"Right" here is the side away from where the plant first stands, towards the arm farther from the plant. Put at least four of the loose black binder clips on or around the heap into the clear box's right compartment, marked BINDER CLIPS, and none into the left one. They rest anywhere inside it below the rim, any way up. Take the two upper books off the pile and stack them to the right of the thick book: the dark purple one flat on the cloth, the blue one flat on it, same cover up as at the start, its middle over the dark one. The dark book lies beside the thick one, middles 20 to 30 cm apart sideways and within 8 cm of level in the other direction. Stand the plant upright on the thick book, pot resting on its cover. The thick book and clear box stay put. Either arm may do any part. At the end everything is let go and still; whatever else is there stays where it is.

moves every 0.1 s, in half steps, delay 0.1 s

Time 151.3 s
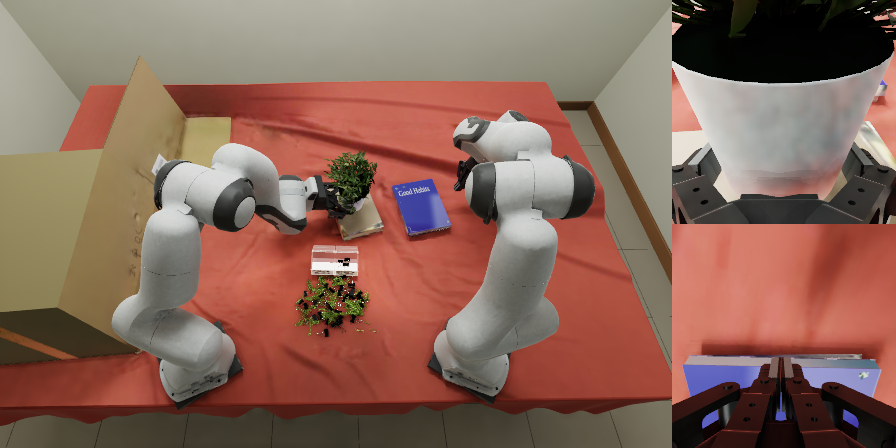C562 R612770434475597494524500403001e592643345 L518777424591537519521500402081e434658351

L515538522501500502490
L515536522
L515528522
L515526522
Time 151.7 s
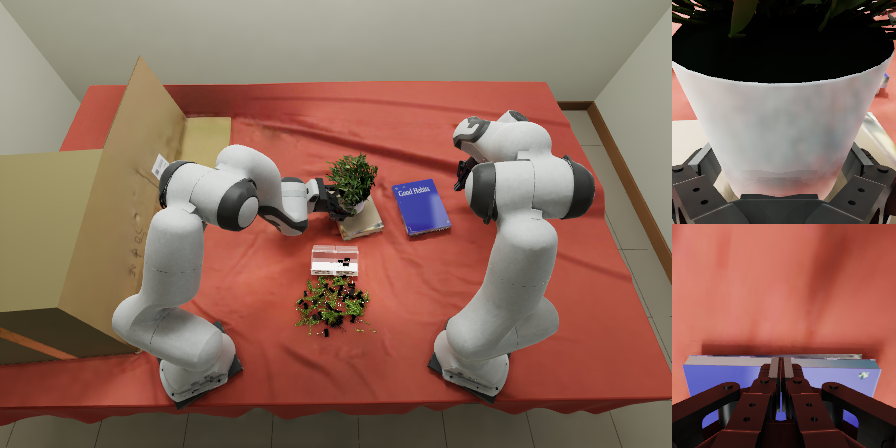C562 R612770434475597494524500403001e592643345 L518781424591537519521499402081e435660353

L514524520
L514524520
L514522518
L514518518
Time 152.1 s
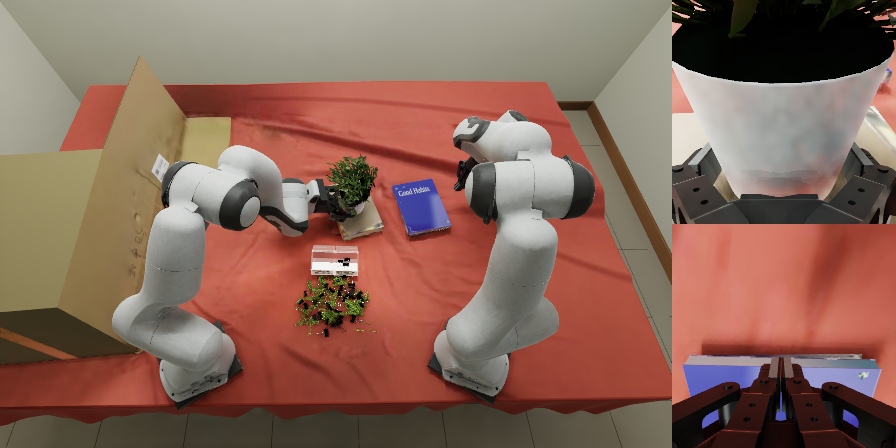C562 R612770434475597494524500403001e592643345 L518784424591537519521498402081e435662354

L514514518
L512510519
L512510519
L511510517
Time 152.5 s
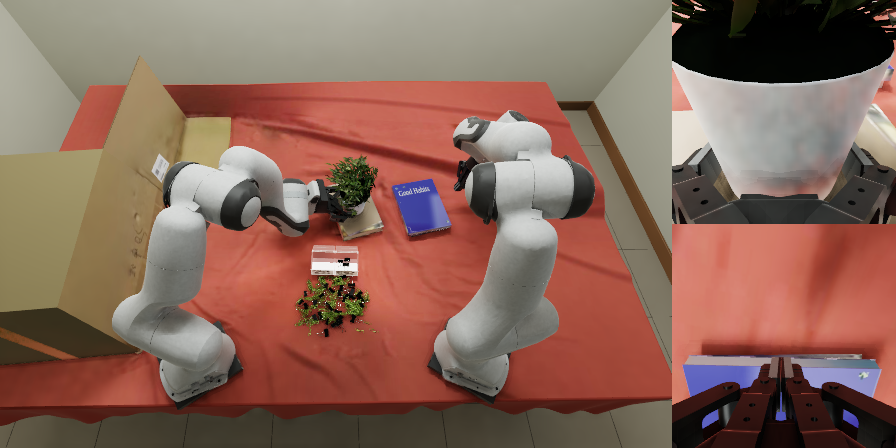C562 R612770434475597494524500403001e592643345 L519784424591537519521498402081e435663355

L507510512
L503506507
L498502505
L494498502
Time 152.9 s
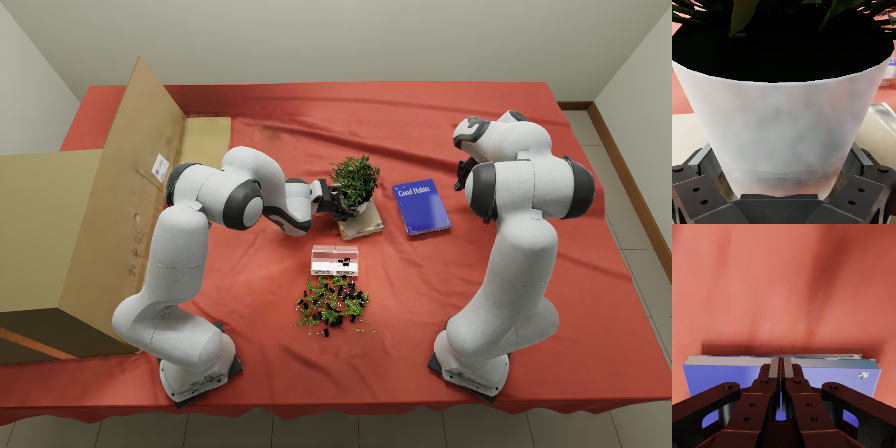C562 R612770434475597494524500403001e592643345 L521786426591537519520500402081e436665356

L494498500
L496498500
L499498496
L500498496
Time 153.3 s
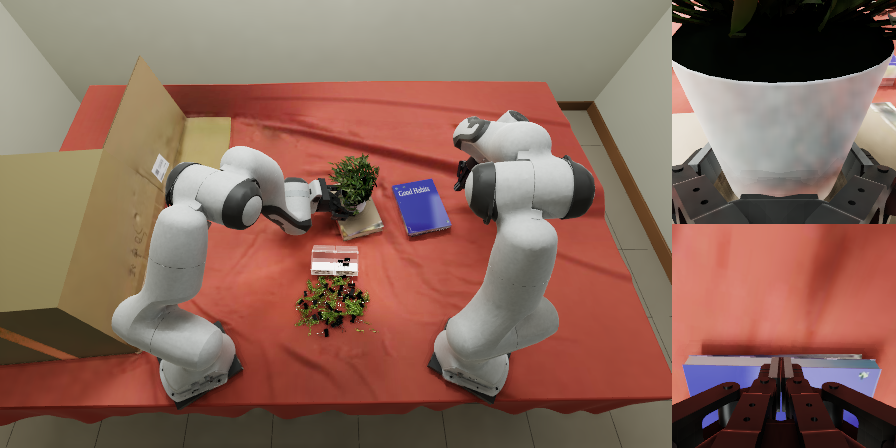C562 R612770434475597494524500403001e592643345 L520786427591537520521500402081e435665356

L500498496
L500500496
L499500496
L499500496
L499500496498500501514
L499500496
L499500496
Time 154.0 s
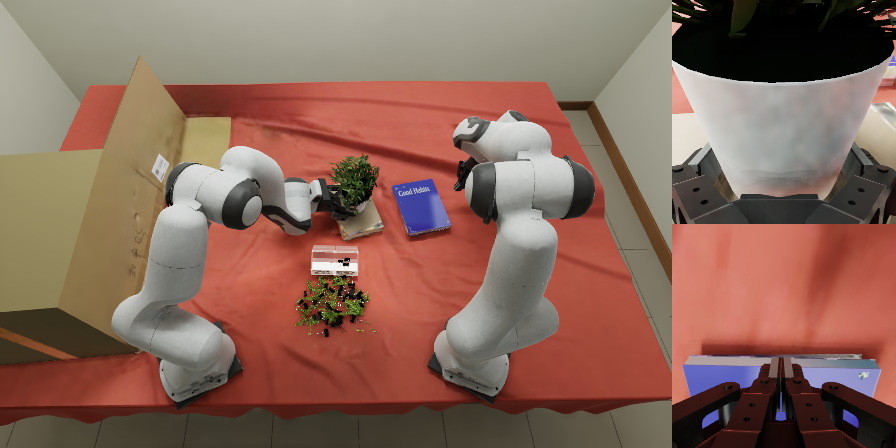C562 R612770434475597494524500403001e592643345 L520786427591537520521500402083e435665356

L499500496
L499500496
L499500496
L499500496
L499500496
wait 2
L488492496
L476488494
L464482490
L455478490
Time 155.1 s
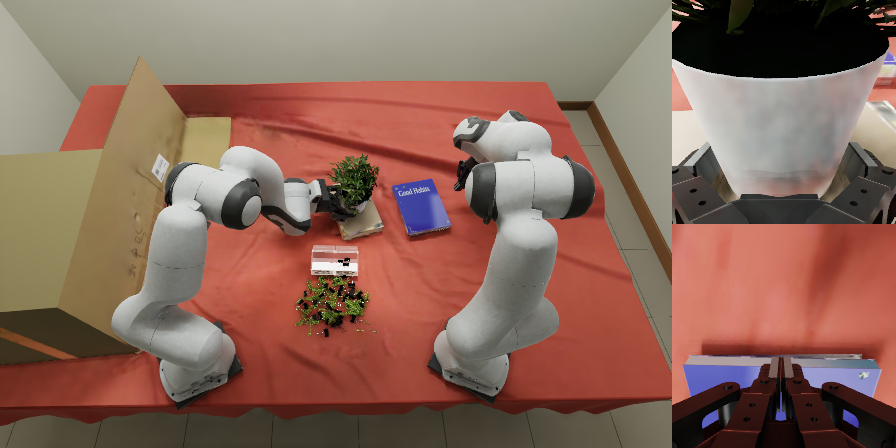C562 R612770434475597494524500403001e592643345 L519786426591538520521500402085e435664356

L439470487
L432466486
L433462483
L449466484
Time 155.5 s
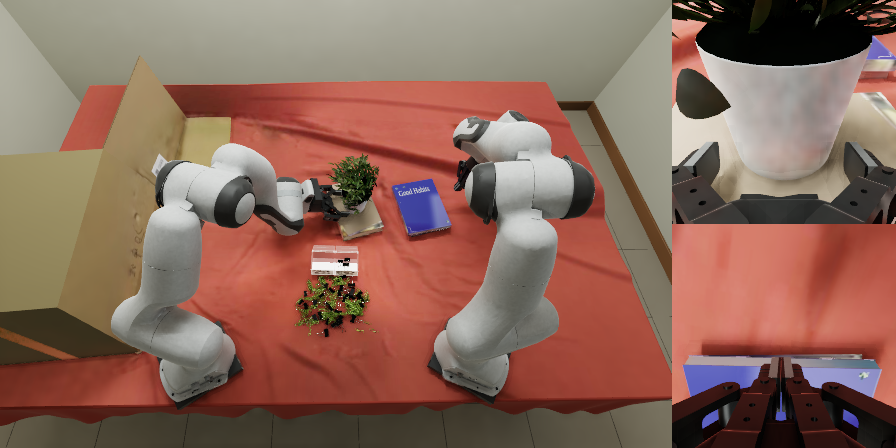C562 R612770434475597494524500403001e592643345 L512784425590540520522500403085e432660354

L457468484500504496500
L466472483500504496500
L471474486500504496500
L474476489500504494500
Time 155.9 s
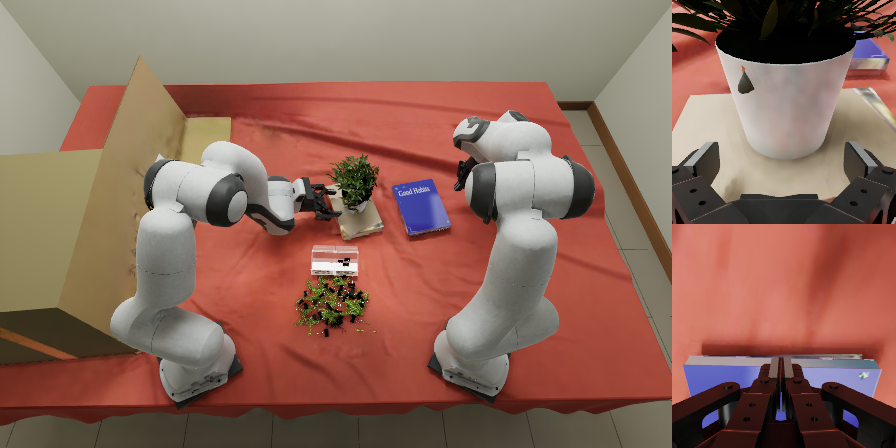C562 R612770434475597494524500403001e592643345 L505781424589540521522500403085e429657352

L475478490502504493500
L476480492500504494500
L476480492500504496500
L477480492500504496500
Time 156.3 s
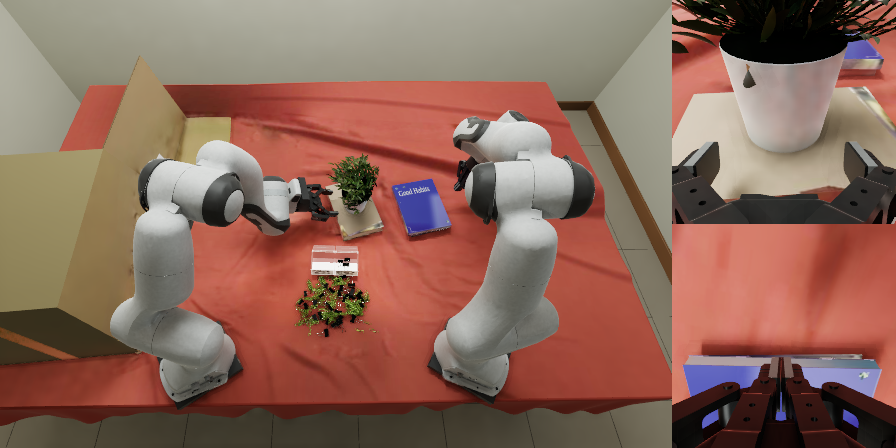C562 R612770434475597494524500403001e592643345 L502779423589540520522500402085e427655351

L483480494500502494500
L490482495500502494500
L494484496500502494500
L495486498500504494500
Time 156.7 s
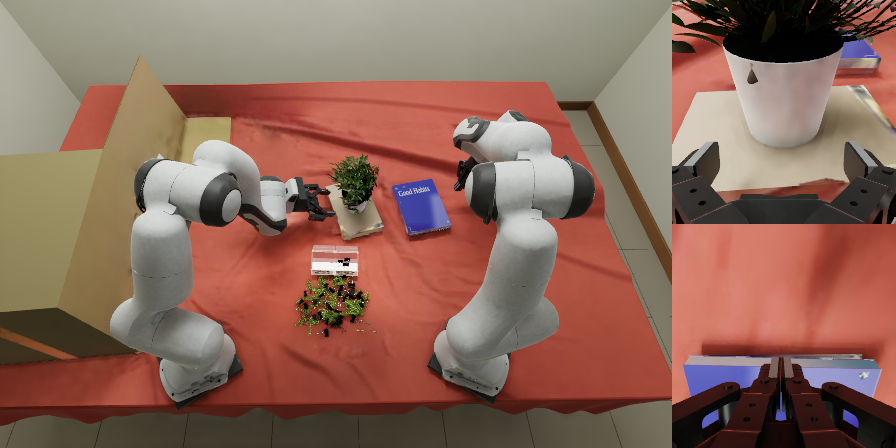C562 R612770434475597494524500403001e592643345 L500779422589540520522500402085e426654350

L497488497500504494500
L496488500500504494500
L496490500
L496494500
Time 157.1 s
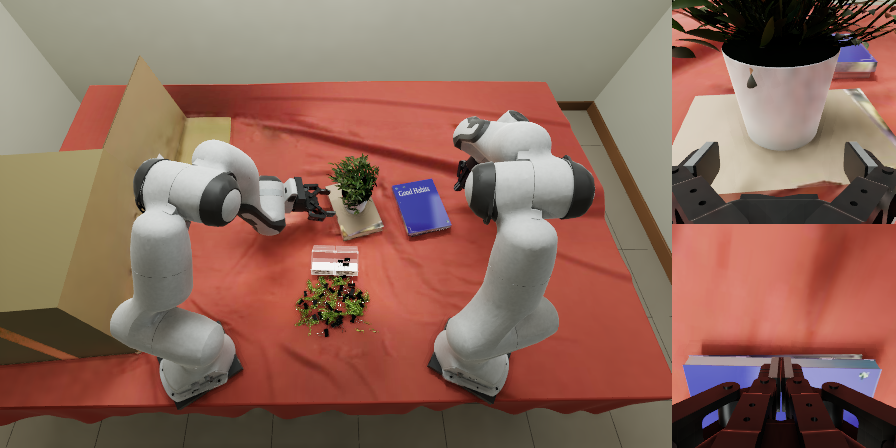C562 R612770434475597494524500403001e592643345 L500778422590538519521500402085e426653350

L497496499
hold
hold
hold
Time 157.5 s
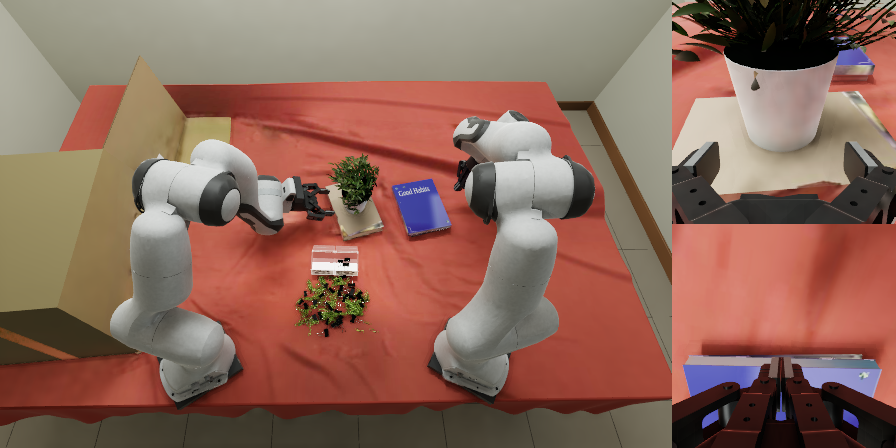C562 R612770434475597494524500403001e592643345 L499777422591537519520499402085e426653350

hold
R500500500500500500540
R500500500500500500540
R500500500500500500540
R500500500500500500540
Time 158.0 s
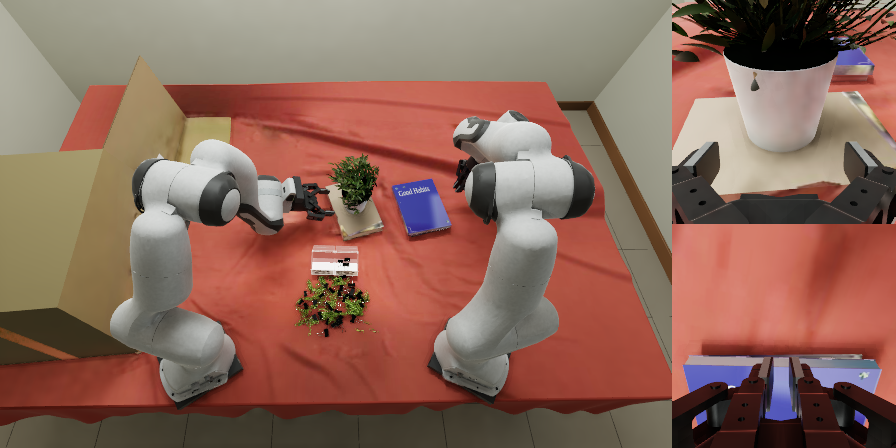C562 R612770434475597494524500403017e592643345 L499777422591537519520499402085e426653350

R500500500500500500540
R500500500500500500540
R500500500500500500540
R500500500500500500538
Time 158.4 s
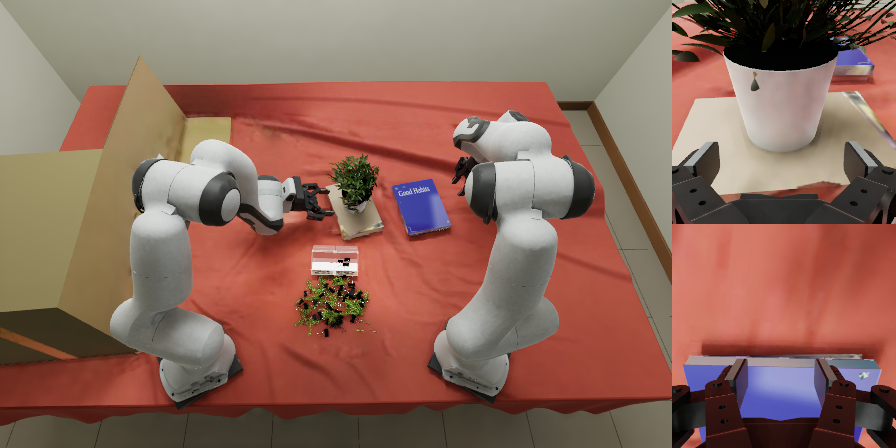C562 R612770434475597494524500403051e592643345 L499777422591537519520499402085e426653350

R500500500500500500530
R500500500500500500521
R500500500500500500513
hold
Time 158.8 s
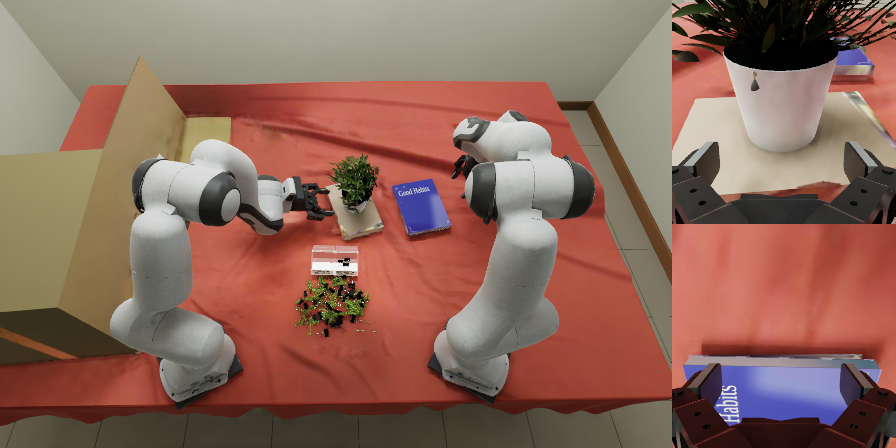C562 R612770434475597494524500403083e592643345 L499777422591537519520499402085e426653350

hold
hold
hold
hold
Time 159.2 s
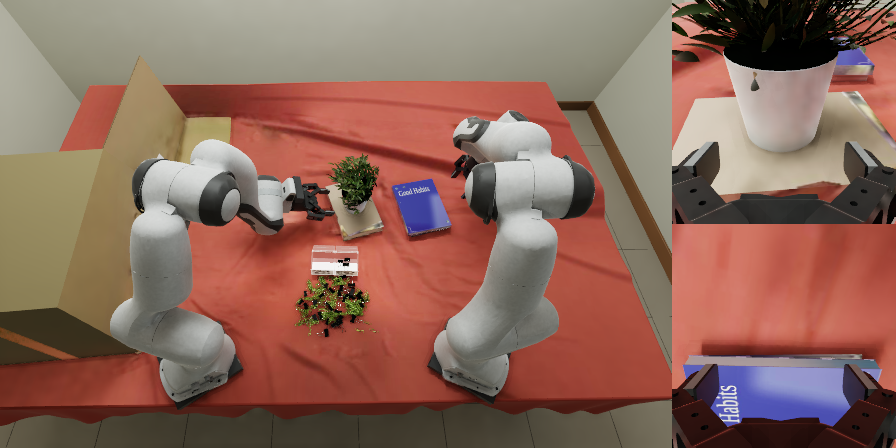C562 R612770434475597494524500403085e592643345 L499777422591537519520499402085e426653350

hold
hold
hold
hold
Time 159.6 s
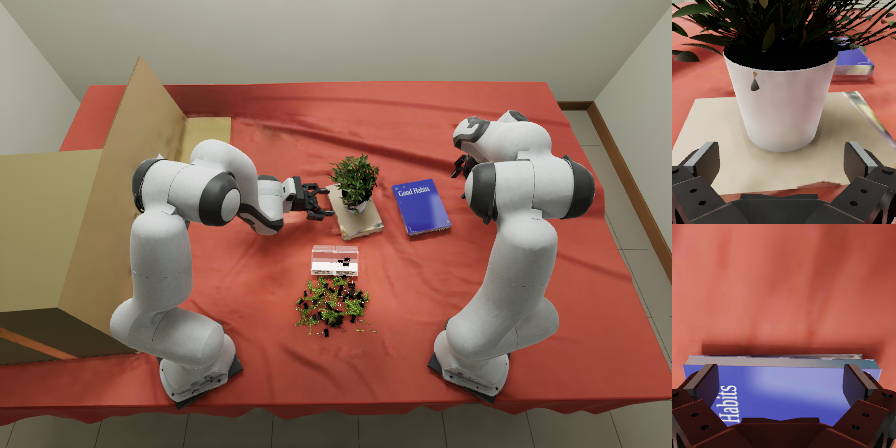C562 R612770434475597494524500403085e592643345 L499777422591537519520499402085e426653350

hold
hold
hold
hold
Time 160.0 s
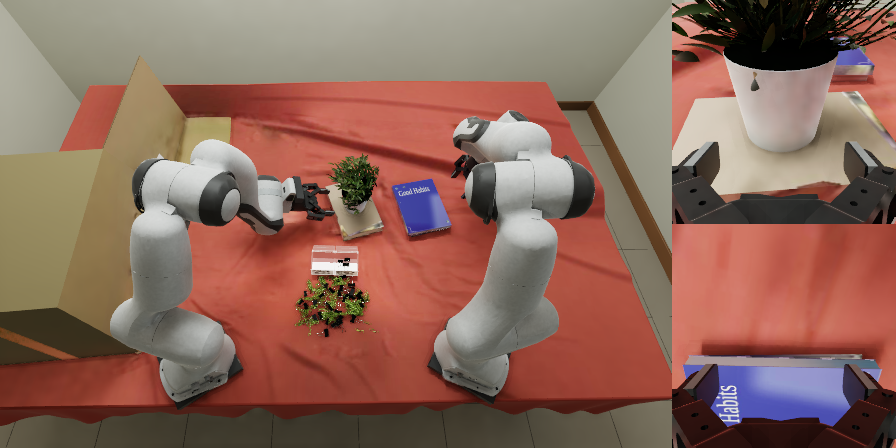C562 R612770434475597494524500403085e592643345 L499777422591537519520499402085e426653350

done
